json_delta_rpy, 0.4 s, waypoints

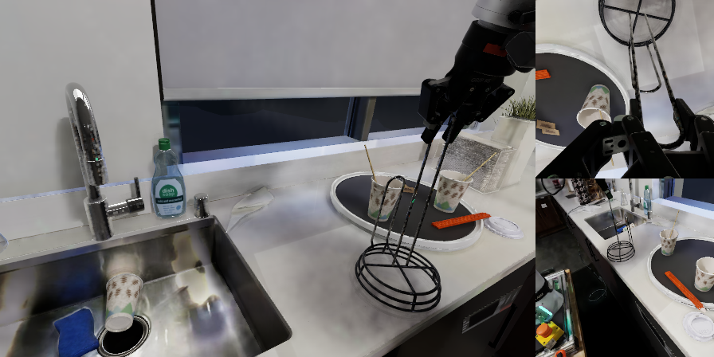R 442 113 337, 31 -8 -95, 22 98 -1, 38. Camera 134 551 446, 84 -36 -41, -37 -93 6

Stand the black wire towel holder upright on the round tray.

{"arm": {"position": {"x": 35.6, "y": -90.7, "z": 109.0}, "rotation": {"roll": 0.4, "pitch": 0.1, "yaw": 0.1}, "grip": 0.00}}
